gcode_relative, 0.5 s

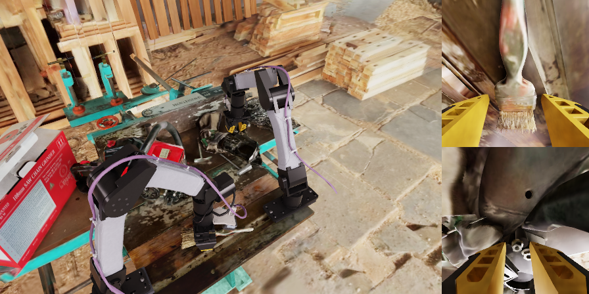R 416 -351 45, 5 -1 -100, -23 -97 0, 31. L 45 3 12, 0 -1 -100, -93 38 0, 74. Camera -432 224 837, 65 -38 -66, -51 -86 0

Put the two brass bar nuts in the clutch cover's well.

T1 G91 G1 X-2.6 Y0.5 Z-11.0 A0.3 B1.6 C0.0 S30.1
T2 G91 G1 X0.2 Y0.0 Z8.0 A0.0 B0.0 C0.0 S72.8
